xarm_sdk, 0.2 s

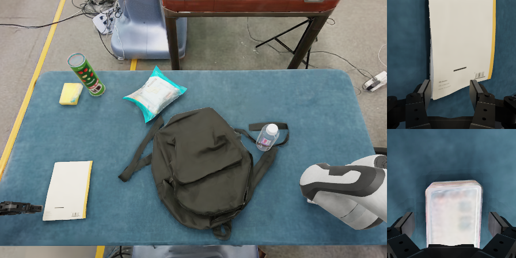R 320 -450 22, 0 0 -100, 28 96 0, 85. L 283 524 62, 1 -62 -79, 2 -79 62, 45. Camera 207 -12 867, 40 0 -92, -3 -100 -1
right.set_servo_cartesian([320.2, -450.5, 21.9, -179.8, 0.0, 163.6])
right.set_gripper_position(848)
left.set_servo_cartesian([282.8, 523.9, 62.4, 142.0, 0.1, 1.4])
left.set_gripper_position(447)

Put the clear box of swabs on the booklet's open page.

right.set_servo_cartesian([320.1, -450.5, 21.8, -179.7, -0.1, 163.6])
right.set_gripper_position(446)
left.set_servo_cartesian([270.3, 521.6, 65.3, 143.6, 0.0, 0.5])
left.set_gripper_position(496)
